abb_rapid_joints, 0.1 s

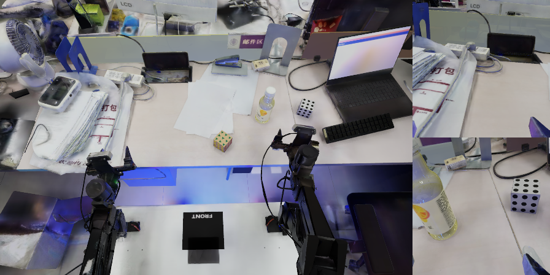R joints -12 48 11 19 -4 6, 304 -349 134, 95 -11 -30, -15 -98 -12, 88. L joints -2 1 1 -1 -3 -5, 248 307 158, 100 3 -7, 4 -100 9, 88. Camera -143 -30 951, 48 1 -88, -3 -100 -2
T_ROB_R: MoveAbsJ [-11.6,47.7,11.2,19.3,-4.1,5.9], vmax, fine, tool0;
T_ROB_R: g_MoveTo 87.8;
T_ROB_L: MoveAbsJ [-1.9,0.7,0.6,-0.9,-3.0,-5.1], vmax, fine, tool0;
T_ROB_L: g_MoveTo 87.8;

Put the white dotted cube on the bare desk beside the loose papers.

T_ROB_R: MoveAbsJ [-15.1,69.1,26.2,16.4,-2.1,5.1], vmax, fine, tool0;
